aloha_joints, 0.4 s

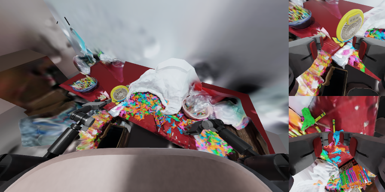R joints -91 72 -109 73 25 -56 -34, 358 -471 47, 16 15 -98, -66 75 1, 29. L joints -88 -91 109 -93 23 46 -30, 614 428 267, 75 3 -66, 3 -100 -1, 106. Torso joints 293. Base. Camera 79 -2 1006, 63 -1 -77, 0 -100 2
[-1.528, -1.593, 1.895, -1.622, 0.404, 0.802, -0.523, 1.00, -1.588, 1.260, -1.902, 1.267, 0.444, -0.977, -0.589, 0.28, 0.293, 0.000, 0.000, 0.000]

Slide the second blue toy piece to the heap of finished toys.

[-1.528, -1.593, 1.895, -1.622, 0.404, 0.802, -0.523, 1.00, -1.687, 1.174, -1.807, 1.211, 0.695, -0.787, -0.844, 0.31, 0.293, 0.000, 0.000, 0.000]
